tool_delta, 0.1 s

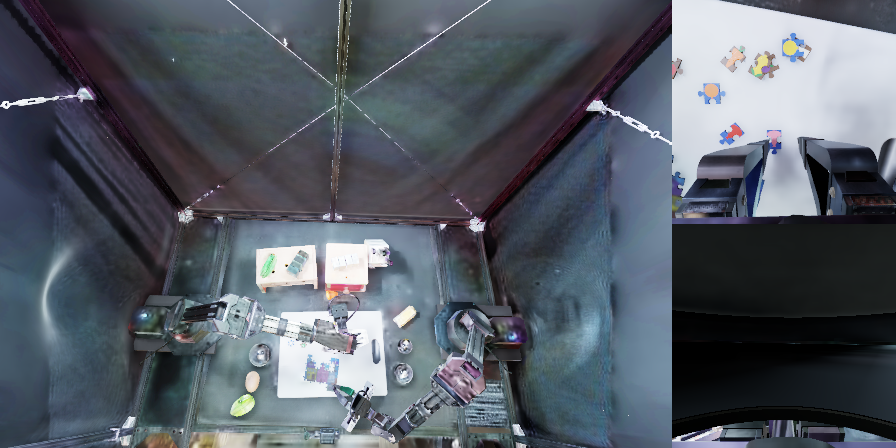R 43 1232 16, -77 34 54, -57 1 -82, 0. L 66 1214 154, 1 99 15, 98 -4 18, 22. Camera 1252, 3 90 44, 100 -4 0

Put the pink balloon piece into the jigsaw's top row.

R504498500501501500500 L500497509502500499499
